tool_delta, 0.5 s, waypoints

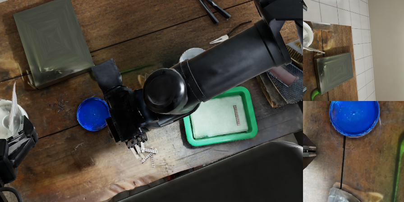R -48 835 135, 0 100 0, 91 0 40, 5. L -276 629 118, -20 58 79, 97 3 23, 107. Camera 853, 0 97 24, 100 0 0

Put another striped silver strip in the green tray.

R500500471500500500495
